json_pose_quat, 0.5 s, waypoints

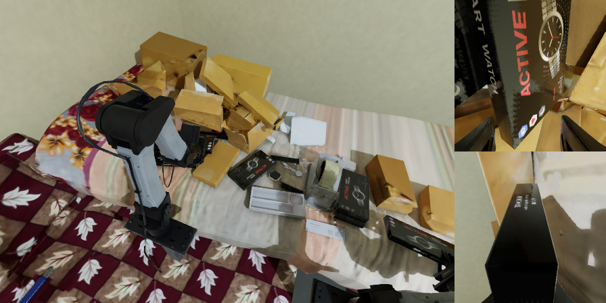R 237 -521 101, 93 -3 -37, -36 7 -93, 20. L 349 317 96, 73 13 -67, 66 12 75, 50. Camera -140 9 755, 60 23 -77, 37 -93 1
{"right": {"position": [0.237, -0.521, 0.101], "rotation": [0.403, -0.557, 0.611, -0.393], "gripper": 0.020}, "left": {"position": [0.349, 0.317, 0.096], "rotation": [0.265, 0.586, 0.700, 0.311], "gripper": 0.050}}

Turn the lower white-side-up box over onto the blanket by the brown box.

{"right": {"position": [0.238, -0.520, 0.102], "rotation": [0.410, -0.561, 0.602, -0.394], "gripper": 0.000}, "left": {"position": [0.341, 0.318, 0.089], "rotation": [0.256, 0.586, 0.705, 0.306], "gripper": 0.049}}
